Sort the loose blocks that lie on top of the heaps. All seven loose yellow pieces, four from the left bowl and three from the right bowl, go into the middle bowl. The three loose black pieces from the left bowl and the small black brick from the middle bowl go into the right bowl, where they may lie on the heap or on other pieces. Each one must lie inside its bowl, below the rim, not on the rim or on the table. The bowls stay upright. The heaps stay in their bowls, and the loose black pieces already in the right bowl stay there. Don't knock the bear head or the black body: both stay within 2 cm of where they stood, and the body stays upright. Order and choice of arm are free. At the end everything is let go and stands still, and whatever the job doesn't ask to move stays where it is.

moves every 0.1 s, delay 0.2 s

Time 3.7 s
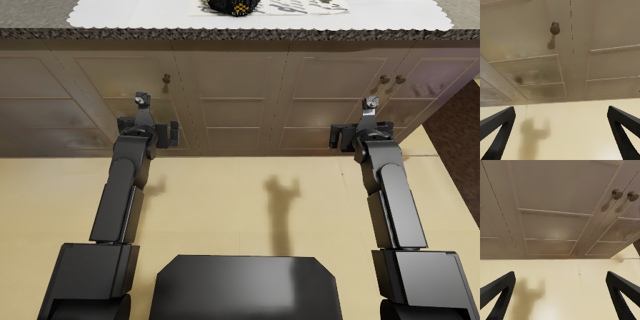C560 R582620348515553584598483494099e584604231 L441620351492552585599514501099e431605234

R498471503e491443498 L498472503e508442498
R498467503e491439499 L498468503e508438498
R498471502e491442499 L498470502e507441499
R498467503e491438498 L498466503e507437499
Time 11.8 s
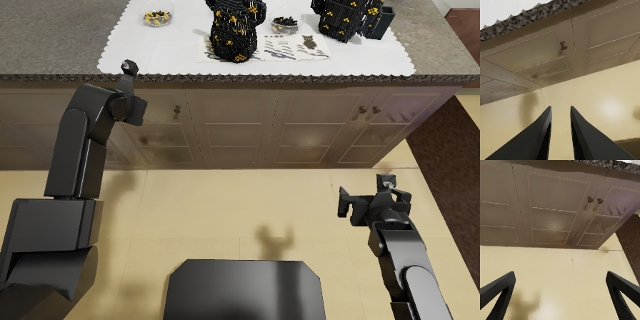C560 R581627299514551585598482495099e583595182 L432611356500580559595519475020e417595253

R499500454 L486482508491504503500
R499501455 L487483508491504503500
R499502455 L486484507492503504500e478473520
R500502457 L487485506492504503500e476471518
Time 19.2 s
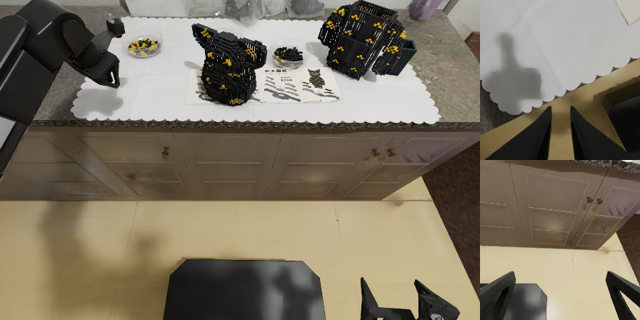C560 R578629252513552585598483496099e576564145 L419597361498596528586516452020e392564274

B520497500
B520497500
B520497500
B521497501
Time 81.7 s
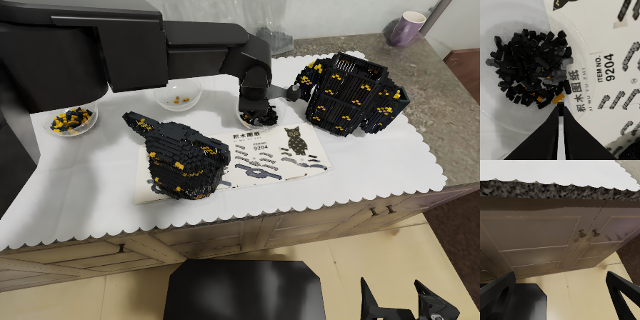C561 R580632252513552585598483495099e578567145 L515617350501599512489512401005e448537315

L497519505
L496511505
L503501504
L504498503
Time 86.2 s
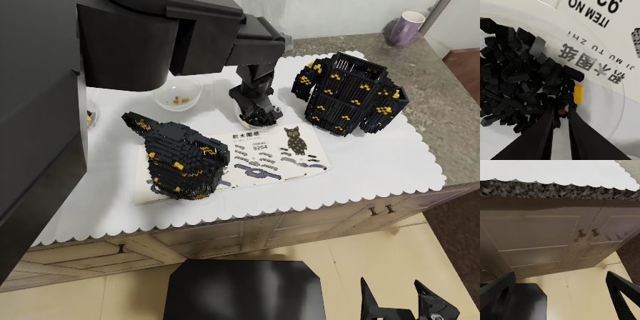C561 R580632252513552585598483495099e578567145 L508626357491599504421495439015e475531314

L496500503e496504500
L497500502e496504500
L503500498
hold
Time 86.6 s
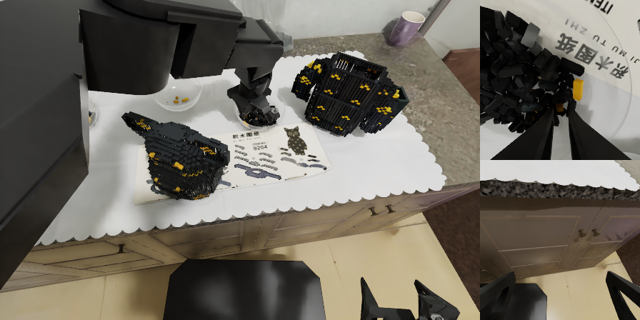C561 R580632252513552585598483495099e578567145 L507626359489599507420495440015e475532314

hold
L500498502
L500498502
hold
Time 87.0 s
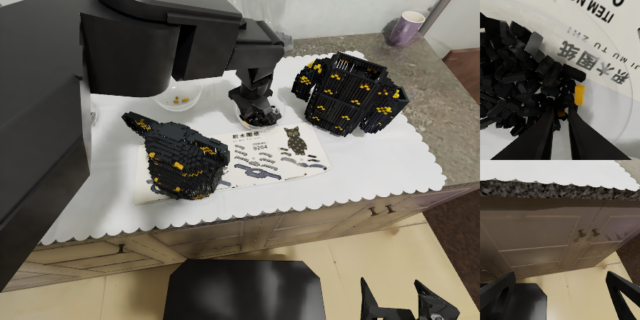C561 R580632252513552585598483495099e578567145 L508626358491599506420496440015e474532314

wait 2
L499499502
L498498503
L497498503
L499498502
L499498502
L499498502
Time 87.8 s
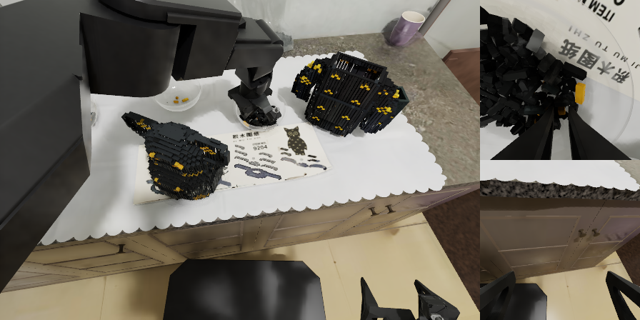C561 R580632252513552585598483495099e578567145 L508626358491599505421496439015e474532314

L499498502
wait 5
L500500500500500500490
L500500500500500500490
hold
hold
hold
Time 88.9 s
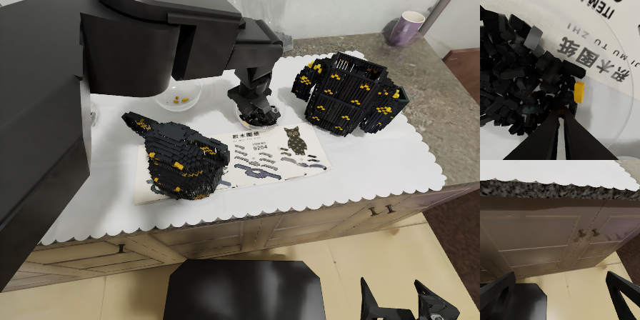C561 R580632252513552585598483495099e578567145 L507626358490599505421495439005e474532314

hold
L500500500500500500506
hold
L500492499
L501484499
L503472499500497497500
L500459504503493496500
L480461513505486495500
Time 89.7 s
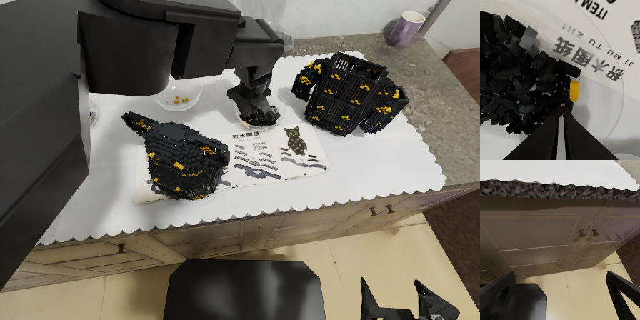C561 R580632252513552585598483495099e578567145 L507624357489599505421494438005e472531315

L465471516505482493500
L452486517505479493500
L450495517506477493500e446501495
L454500514506476493500e452503492
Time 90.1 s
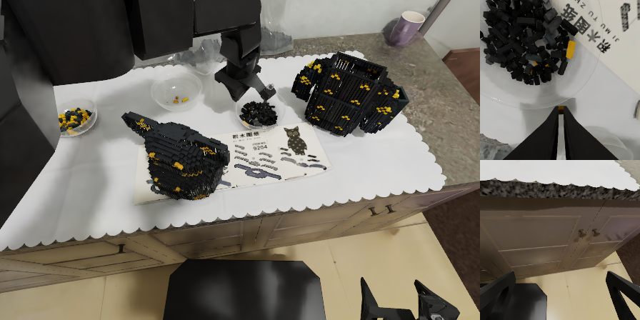C561 R580632252513552585598483495099e578567145 L497612363493599510437503423005e457528316

L452502512506477496500
L453504511505477493500
L453506510505477493500
L458513511504478493500
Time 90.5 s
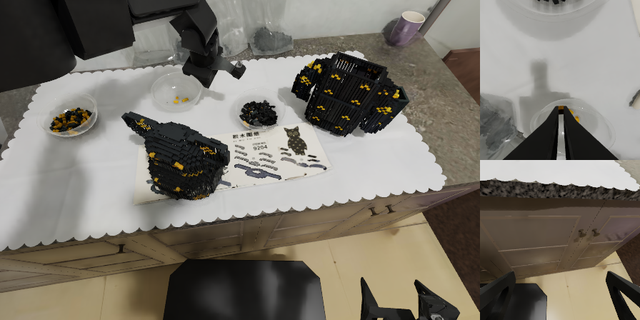C561 R580632252513552585598483495099e578567145 L475610373497598520472519406005e436529313

L463520512504480494500
L474532511503482495500
L483538509501485495500
L491536506500490497500
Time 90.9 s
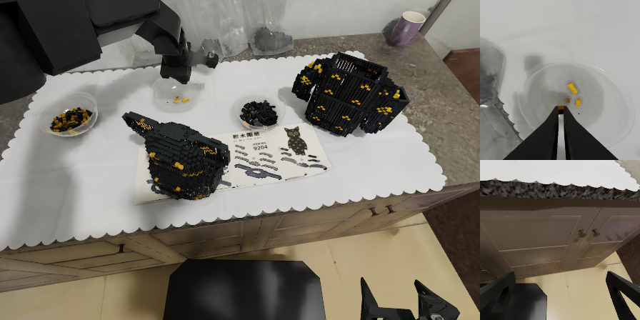C561 R580632252513552585598483495099e578567145 L461615380498596528502528404005e427534310

L496530506501493499500
L506519503500497499500
L505514500
L501509499
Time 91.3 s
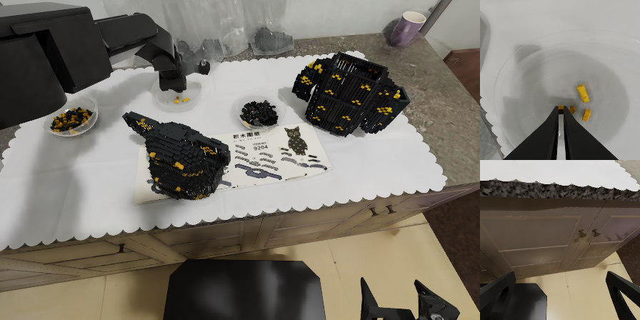C561 R580632252513552585598483495099e578567145 L457626383498596529513529405005e430540310

L501507497
L503506496
L504506496
L503506496
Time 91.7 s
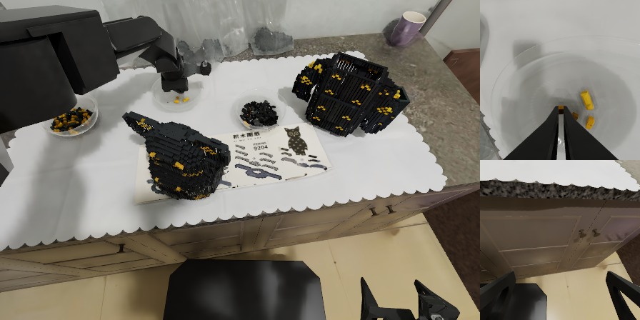C561 R580632252513552585598483495099e578567145 L456626384498596529514529405005e432541311

L504506496
L504505496
L503502498
L502500499
hold
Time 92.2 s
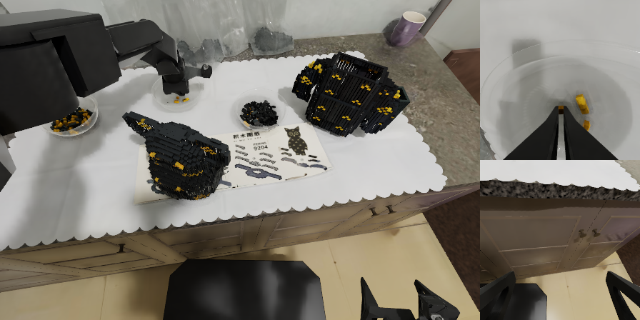C561 R580632252513552585598483495099e578567145 L457628383498596528514528405005e433541311

hold
L501492498500500500514
L501485496500500500513
L502471493500498497509
L493460492501494497500
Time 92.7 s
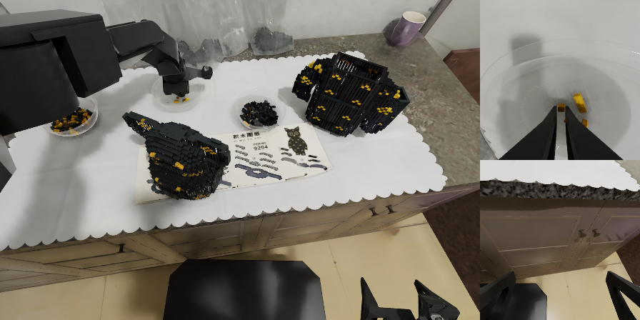C561 R580632252513552585598483495099e578567145 L459627381497596527512527404016e430541310

L475456488501490496500
L466453484501488495500
L452467484502485496500
L446480483501483496500
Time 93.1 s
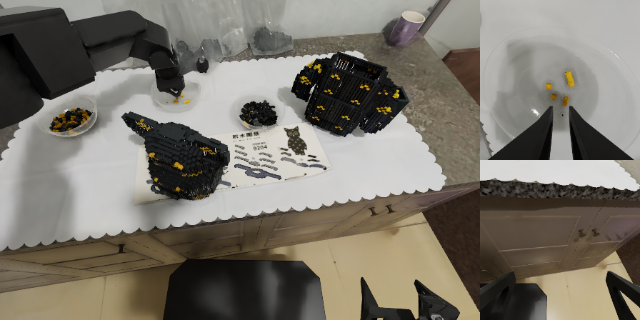C561 R580632252513552585598483495099e578567145 L454618375496597523525523406017e419539305

L446491480499482495500
L445496479499481495500
L443501476497480496500
L443499476497479496500
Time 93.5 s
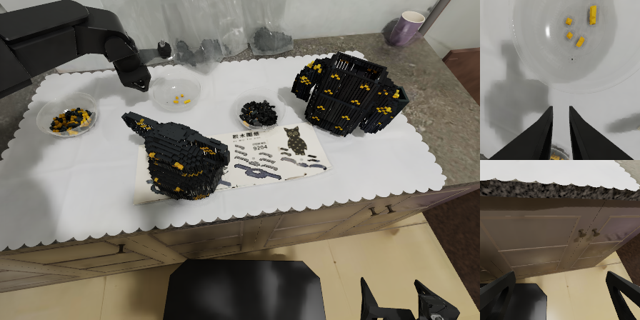C561 R580632252513552585598483495099e578567145 L430611368496597522552521417017e400536293

L444496478499479495500
L443497478499480496500
L441498476498480496500
L441498477497480496500
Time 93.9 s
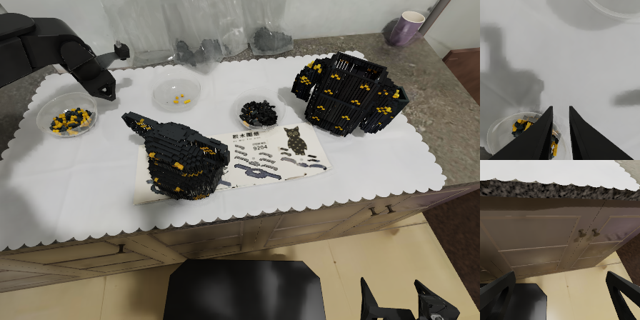C561 R580632252513552585598483495099e578567145 L412612361497598518572515432017e390536284

L437498478498481497500
L435499478499482498500
L445507481499485498500
L455515486499488499500
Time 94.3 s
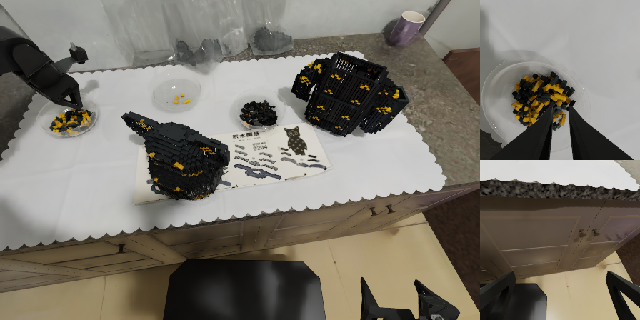C561 R580632252513552585598483495099e578567145 L391612353499599513587508451017e383535276

L472521493499492499500
L484523497499494499500
L497517501
L501511501
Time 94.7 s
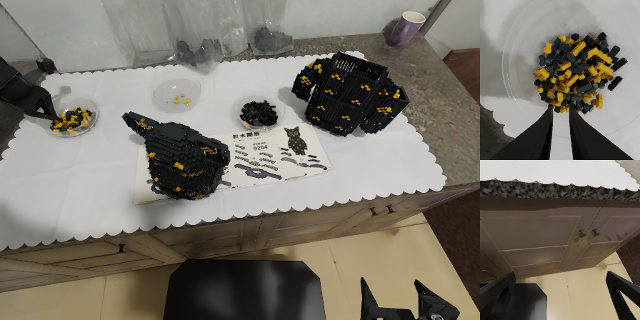C561 R580632252513552585598483495099e578567145 L375619349498599512593506464017e382536273

L497503500
L495500499
L497500499
hold
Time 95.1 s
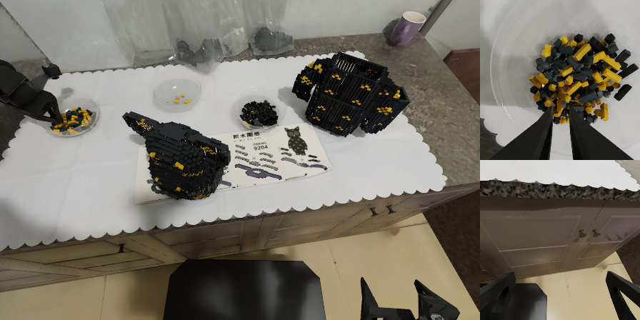C561 R580632252513552585598483495099e578567145 L376621349499599512593505464017e383538275

hold
L498500499
hold
hold
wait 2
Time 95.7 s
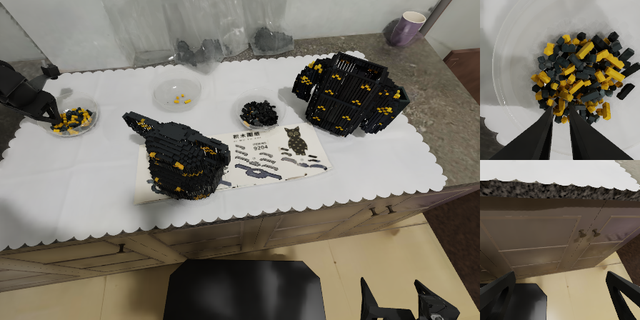C561 R580632252513552585598483495099e578567145 L375621349499599512593505465017e383538275

L500502498
L500505498
L499508497
L499509499
L500508500
L502506501
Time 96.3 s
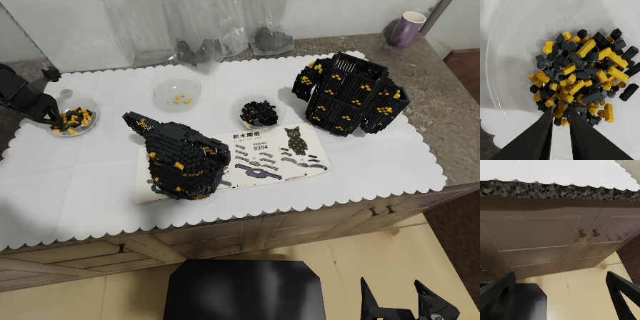C561 R580632252513552585598483495099e578567145 L375623349499599512594505465017e384539275

L501503500
hold
hold
hold
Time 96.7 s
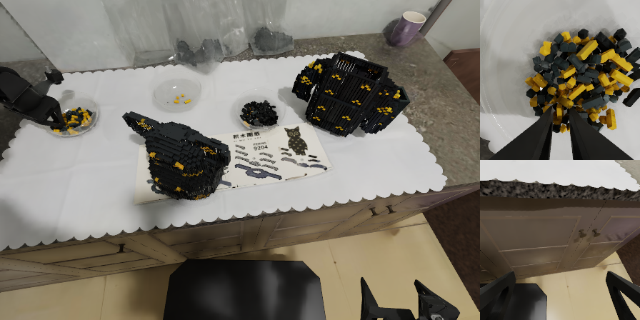C561 R580632252513552585598483495099e578567145 L375625349499599512594505465017e384540276

hold
hold
L500500500500500501489
L500500500500500501489
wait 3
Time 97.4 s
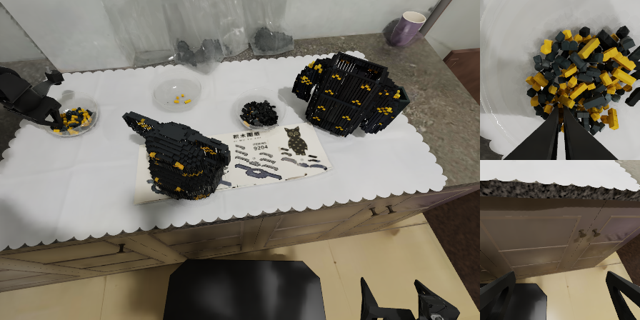C561 R580632252513552585598483495099e578567145 L375625349499599512594505465005e384540276

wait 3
L501493499
L501486498
L506472500
L505458501
L525458510503499499500
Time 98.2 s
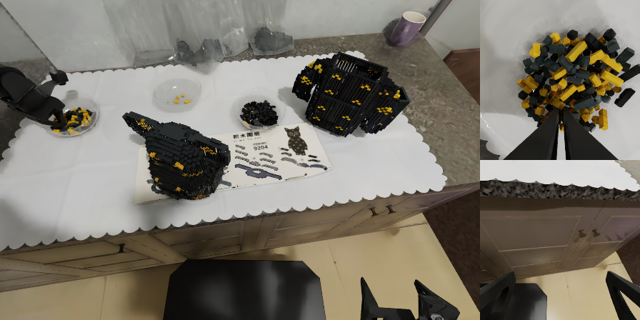C561 R580632252513552585598483495099e578567145 L378625348498600509593505463005e384539275

L547461523505500498500
L568475528505503497500
L577485530504503497500
L580488531503503497500
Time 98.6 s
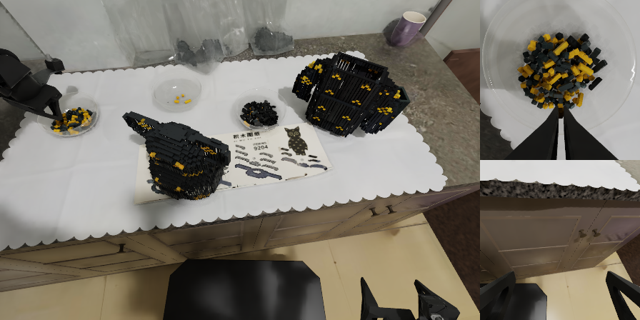C561 R580632252513552585598483495099e578567145 L388615348496600509595507469005e382537274

L576486530503502498500
L571485529504501498500
L571486529504501498500
L569487528503501499500
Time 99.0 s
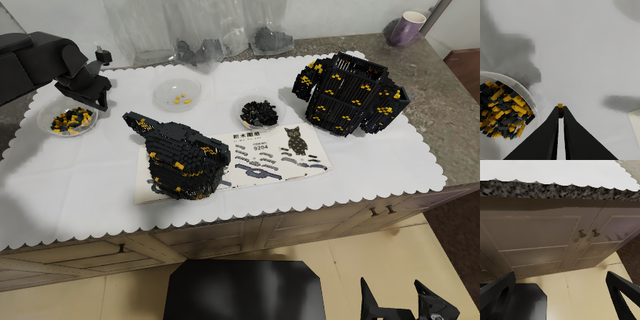C561 R580632252513552585598483495099e578567145 L417615357498600509595505469005e391541283

L570486529
L565490528e541495536
L560495527502500500500e544494535
L537508523
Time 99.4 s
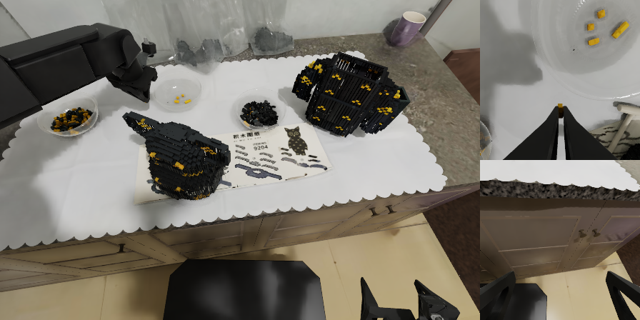C561 R580632252513552585598483495099e578567145 L445615364499599511594504467005e404544295

L522520521
L503525514501496501500
L494526508500496501500
L491521502
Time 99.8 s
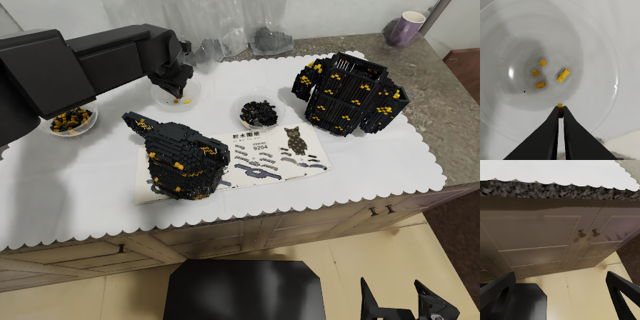C561 R580632252514552585598483495099e578567145 L459620371500599514595504468005e417546303

L493511503
L498501504
L499498504
L498497504
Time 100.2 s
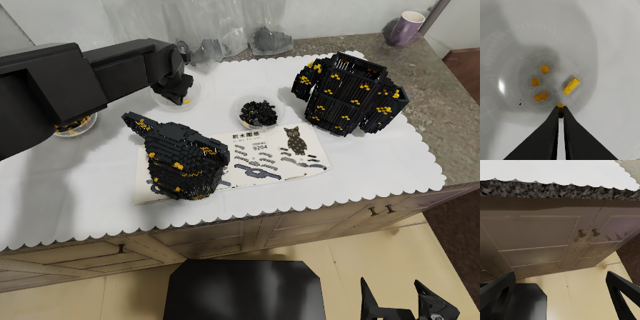C561 R580632252513552585598483495099e578567145 L457627371499599512595505470005e420549304

L498497503
L498497503
L498497503
L499497503
L499497503
L500497503
L500497502
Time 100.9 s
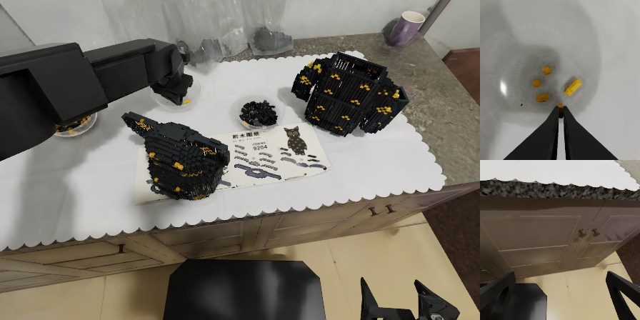C561 R580632252513552585598483495099e578567145 L457627371499599512595505470005e420549304

L500498501
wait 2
L500492500500500500519
L500485499500500500519
L498473497500497499512
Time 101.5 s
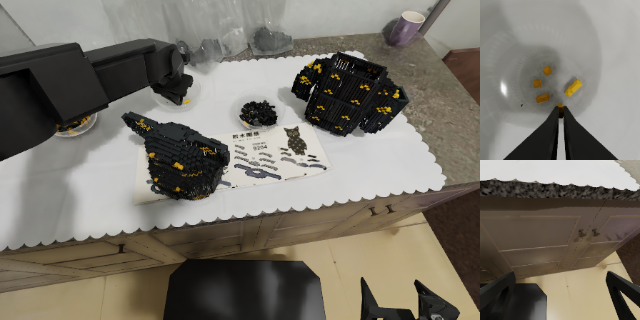C561 R580632252513552585598483495099e578567145 L457627371499599512595505470008e420549304

L498460497501494499500
L477457496502488498500
L464462491501485497500
L452479486499481498500
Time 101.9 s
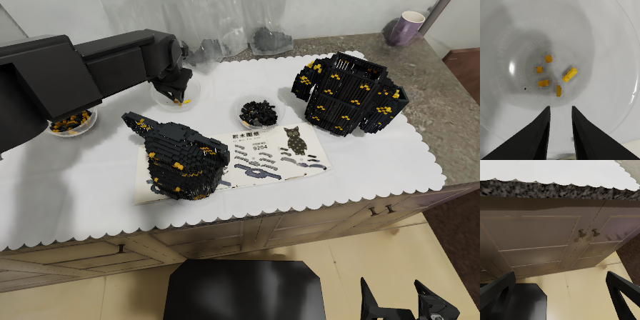C561 R580632252513552585598483495099e578567145 L456619369497599510597505477023e416547303

L449490486499480498500e470486482
L452495485498479497500e474488483
L448495486498478500500
L449494487499477499500
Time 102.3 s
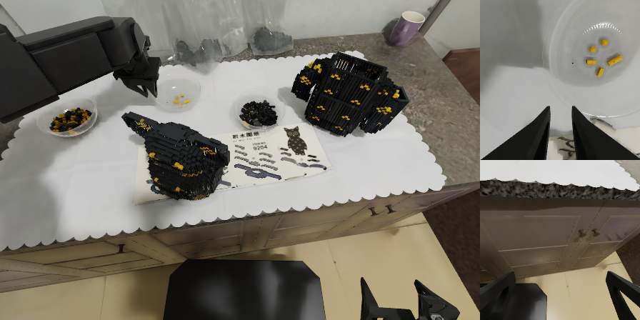C561 R580632252513552585598483495099e578567145 L438613364498600507600501505023e405542296

L451496486499477498500
L448499484498478498500
L446504481497478498500
L444506480496478498500
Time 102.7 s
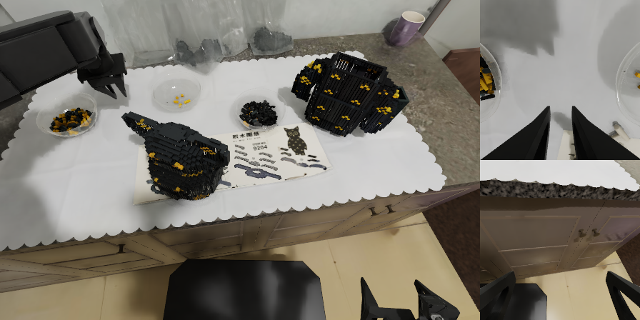C561 R580632252513552585598483495099e578567145 L420610361498600506594500535023e397540290

L444506481497479498500e485493484
L453513485498483499500e490497489
L457518487498487502500
L476523492498491500500
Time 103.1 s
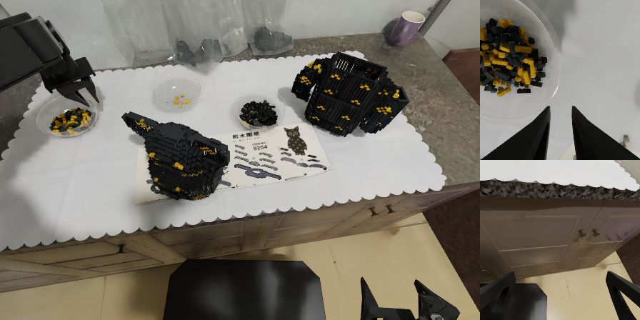C561 R580632252513552585598483495099e578567145 L402612356501600502581498559023e391539285

L488528491498494499500
L495521494498497499500
L502513497
L504506499
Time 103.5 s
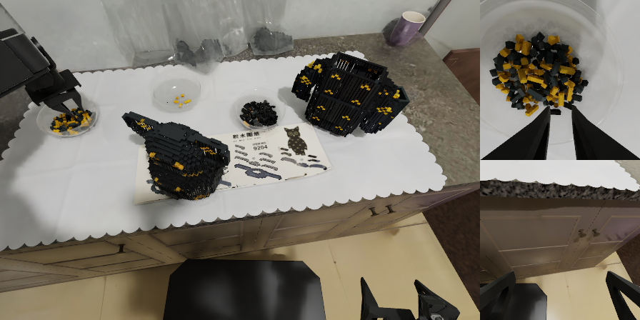C561 R580632252513552585598483495099e578567145 L390620353498600501573501568023e391541284

L501505497
L500504496
L501504496
L501504496
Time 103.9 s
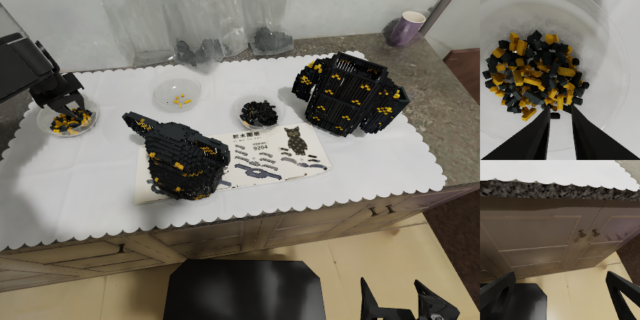C561 R580632252513552585598483495099e578567145 L391620353499600501574501568023e391542284

L501504497
L500503497
hold
hold
hold
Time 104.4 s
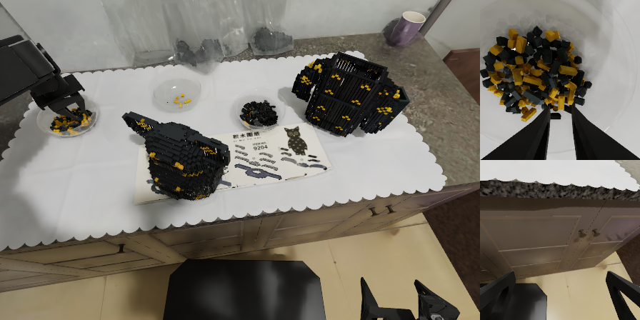C561 R580632252513552585598483495099e578567145 L391621353499600500573501568023e391543284

hold
L500502500
L500504501
L501508500
L502510501
L503509501
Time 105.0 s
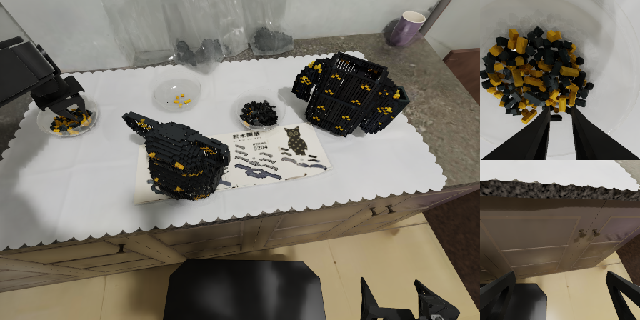C561 R580632252513552585598483495099e578567145 L391623353499600500573501568023e392543284

L502506501
L501502501
hold
L502501501
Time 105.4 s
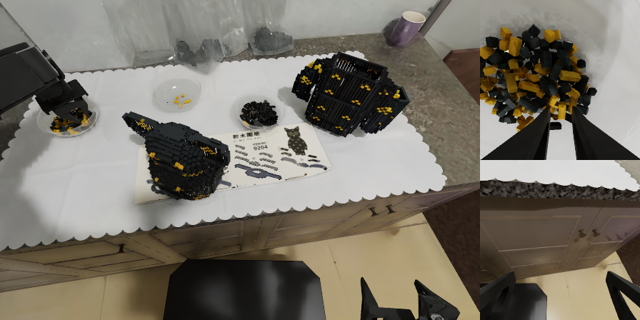C561 R580632252513552585598483495099e578567145 L391625353499600500573501568023e392545285

L502501501
hold
hold
hold
hold
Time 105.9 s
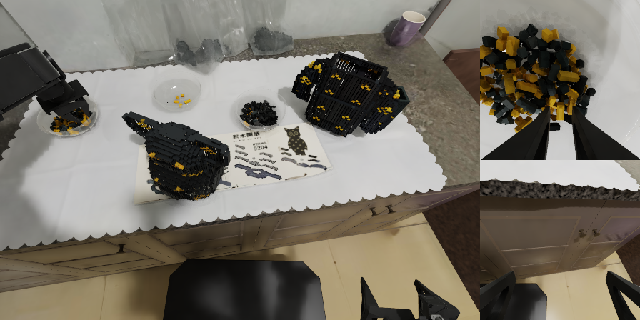C561 R580632252513552585598483495099e578567145 L392626353499600500573501568023e393545285

L500499500501500500483
L500499500501500500483
L500499499500500500493
hold
hold
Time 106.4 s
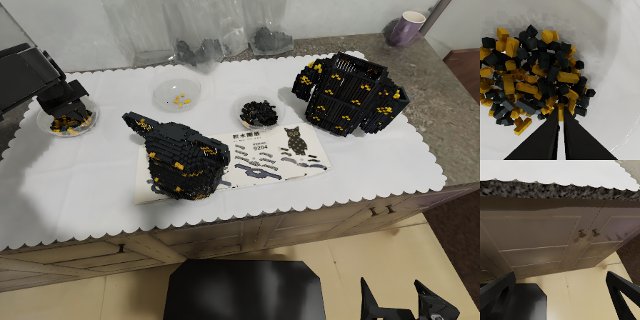C561 R580632252513552585598483495099e578567145 L392626353500600500573500568005e393545285

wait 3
L501492500
L500484500
L506470505502504501500
L505458506503506502500
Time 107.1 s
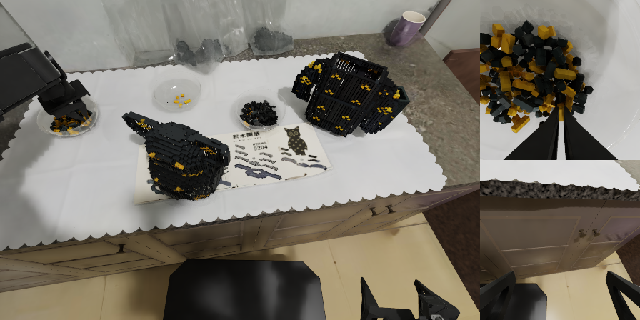C561 R580632252513552585598483495099e578567145 L394625352501600499574500568005e392544284

L525457518506511503500
L545467525508515503500
L560484525507519503500
L569492527507522503500
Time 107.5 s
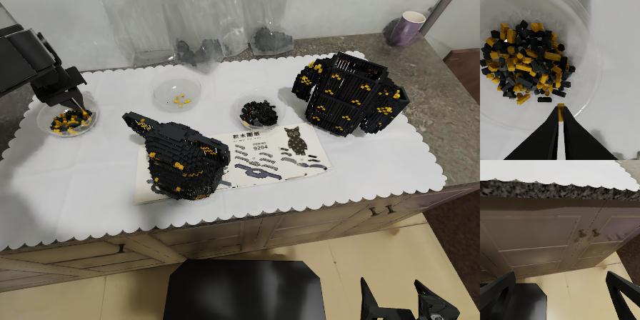C561 R580632252513552585598483495099e578567145 L398615354498600502579500562005e391540284

L570492527508523502500
L564490527509522503500
L560489526508521504500
L563490526508521503500
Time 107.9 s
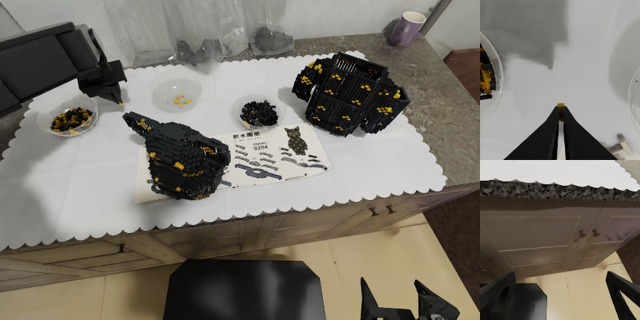C561 R580632252513552585598483495099e578567145 L425614362496599513594500534005e399542292

L562492527508519503500
L558496526507517503500
L542509526506514503500
L523520526505509503500
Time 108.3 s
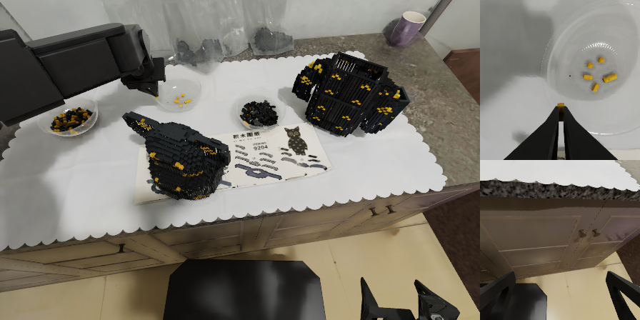C561 R580632252513552585598483495099e578567145 L450615370498597522600501506005e410544299

L502525519502503503500
L493527512501501503500
L492523505
L493515502
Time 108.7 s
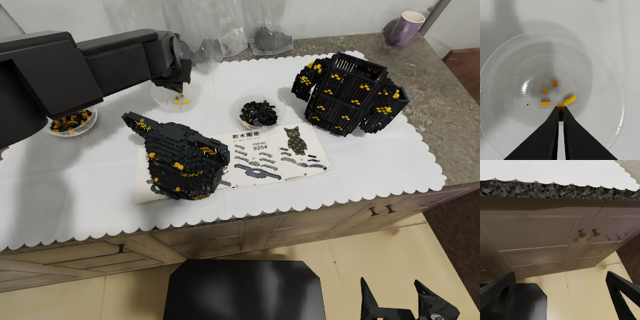C561 R580632252513552585598483495099e578567145 L458621378500596529600502494005e419547304

L496505504
L498500504
L499500502
L499499502
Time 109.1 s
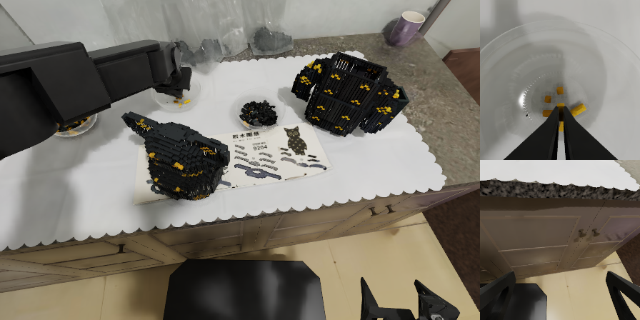C561 R580632252513552585598483495099e578567145 L457625378499596528600503495005e421549304

L499499502
L499499502
L499499502
hold
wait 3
